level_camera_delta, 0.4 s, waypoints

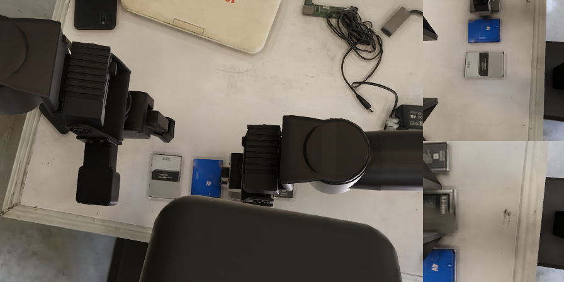R 90 843 95, 0 100 0, -100 0 7, 50. L -80 746 159, 21 98 -4, -97 21 7, 67. Camera 853, 3 98 19, 100 -3 0

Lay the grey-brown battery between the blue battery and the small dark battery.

R503486500500500500517 L500500500500500500501
